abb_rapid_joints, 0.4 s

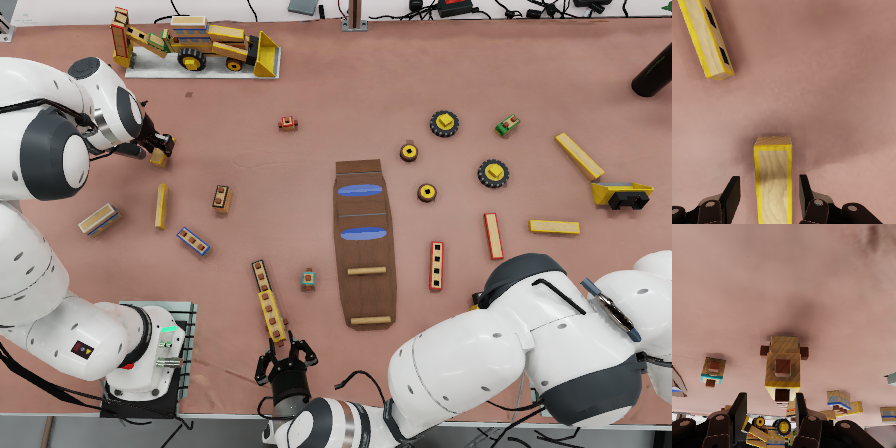R joints 87 48 25 -92 -80 106 -49, -12 179 88, 75 27 -60, -35 94 -2, 44. L joints -26 23 28 -134 -25 151 -144, 511 563 37, -1 0 -100, 25 97 0, 53. Camera -49 27 1057, 31 3 -95, 0 -100 -3
T_ROB_R: MoveAbsJ [87.0,47.8,24.6,-91.8,-79.8,106.3,-49.4], vmax, fine, tool0;
T_ROB_R: g_MoveTo 44.1;
T_ROB_L: MoveAbsJ [-25.9,23.3,28.2,-133.5,-24.7,151.4,-143.8], vmax, fine, tool0;
T_ROB_L: g_MoveTo 52.9;

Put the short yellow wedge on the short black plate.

T_ROB_R: MoveAbsJ [87.0,47.7,24.6,-91.8,-79.8,106.3,-49.4], vmax, fine, tool0;
T_ROB_R: g_MoveTo 43.3;
T_ROB_L: MoveAbsJ [-24.0,25.9,26.1,-132.6,-27.3,153.7,-141.8], vmax, fine, tool0;
T_ROB_L: g_MoveTo 53.0;
